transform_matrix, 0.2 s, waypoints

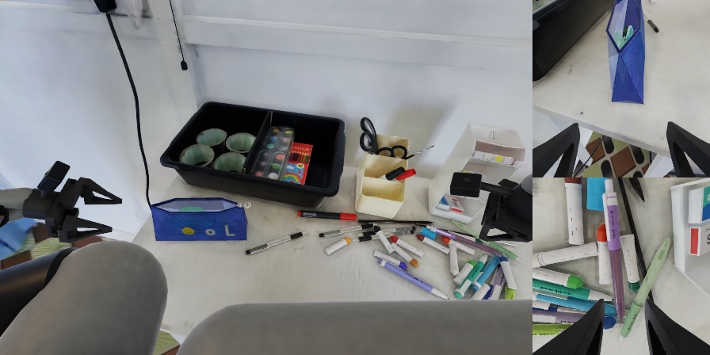R 343 -371 67, 12 -1 -99, 84 -54 11, 31. L 388 382 71, 9 -91 -40, -100 -10 0, 69. Base. Camera 63 61 512, 69 0 -72, -1 -100 -1
right matrix: 0.536 0.835 0.124 0.343 0.842 -0.539 -0.011 -0.371 0.057 0.110 -0.992 0.067; gripper: 0.031
left matrix: 0.038 -0.995 0.088 0.388 -0.402 -0.096 -0.911 0.382 0.915 0.000 -0.404 0.071; gripper: 0.069
base: 0.000 0.000 0.000

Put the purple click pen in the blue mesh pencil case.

right matrix: 0.536 0.835 0.124 0.343 0.842 -0.539 -0.012 -0.371 0.057 0.111 -0.992 0.068
left matrix: 0.037 -0.995 0.088 0.389 -0.404 -0.095 -0.910 0.382 0.914 -0.002 -0.405 0.072; gripper: 0.070
